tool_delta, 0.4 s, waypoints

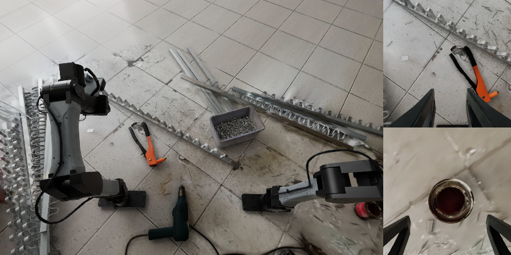R 704 801 112, 31 94 11, 32 0 -95, 97. L -342 616 440, 1 90 43, 100 0 -1, 38. Camera 911, 0 87 50, 100 0 0

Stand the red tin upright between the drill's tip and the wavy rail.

R495503572501500500502 L500500500500500500499
